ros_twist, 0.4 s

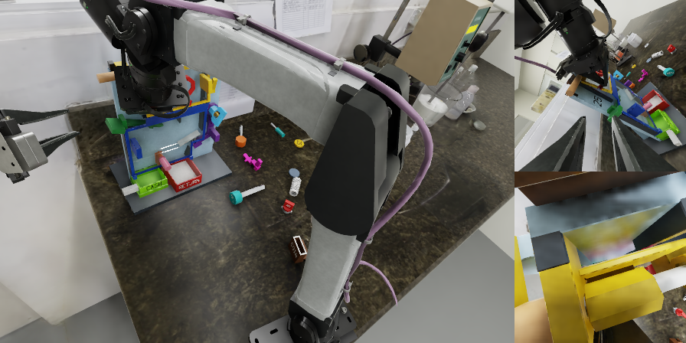R 413 -66 251, 55 -7 -83, -8 -100 3, 0. L 367 70 267, 32 -95 -2, -53 -16 -83, 28. Camera -34 6 597, 54 -41 -74, -41 -89 20

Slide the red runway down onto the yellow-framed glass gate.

right_twist: {linear: {x: 0.000, y: -0.007, z: -0.001}, angular: {x: 0.00, y: -0.01, z: 0.01}}
right_gripper: {position: 0.000}
left_twist: {linear: {x: 0.000, y: 0.000, z: 0.000}, angular: {x: 0.00, y: 0.00, z: 0.00}}
left_gripper: {position: 0.028}
